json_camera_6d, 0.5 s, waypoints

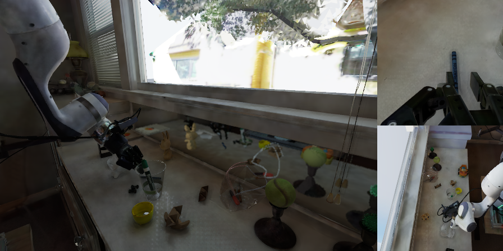R -174 166 703, 70 71 9, -16 27 -95, 28. Camera 396, -2 -96 -28
{"arm": {"position": [-0.174, 0.166, 0.703], "rotation": [0.700, -0.647, -0.301, -0.157, 0.272, -0.950], "gripper": 0.028}}

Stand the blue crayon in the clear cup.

{"arm": {"position": [-0.174, 0.189, 0.713], "rotation": [0.705, -0.634, -0.318, -0.171, 0.283, -0.944], "gripper": 0.027}}
